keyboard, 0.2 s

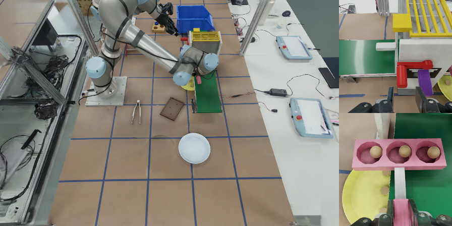R 183 881 793, -5 87 49, 99 0 10, 25. L 42 757 1056, 67 74 -1, -1 0 -100, 34. Camera 998, 0 87 50, 100 1 0

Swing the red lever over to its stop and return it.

R> a52 f5 i1 q7 x24
